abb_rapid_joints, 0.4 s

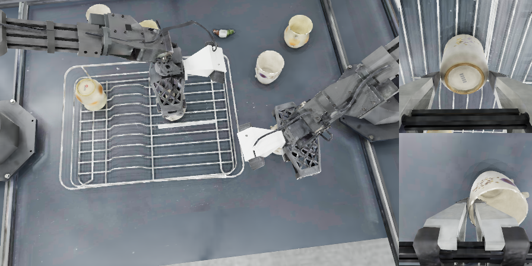R joints 22 -3 41 -1 52 16, -110 -215 67, 1 -3 -100, 99 16 0, 4. L joints 6 22 3 2 67 2, 45 37 85, -1 2 -100, -100 -5 1, 62. Camera -298 -9 794, 33 -2 -94, -11 -99 -2
T_ROB_R: MoveAbsJ [22.1,-2.6,40.7,-0.7,52.5,16.1], vmax, fine, tool0;
T_ROB_R: g_MoveTo 4.4;
T_ROB_L: MoveAbsJ [5.7,21.6,2.6,2.1,67.2,2.2], vmax, fine, tool0;
T_ROB_L: g_MoveTo 61.6;

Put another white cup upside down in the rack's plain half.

T_ROB_R: MoveAbsJ [21.2,-15.0,36.7,-0.4,60.6,15.1], vmax, fine, tool0;
T_ROB_R: g_MoveTo 0.0;
T_ROB_L: MoveAbsJ [5.4,8.7,10.1,2.5,57.7,1.5], vmax, fine, tool0;
T_ROB_L: g_MoveTo 62.2;
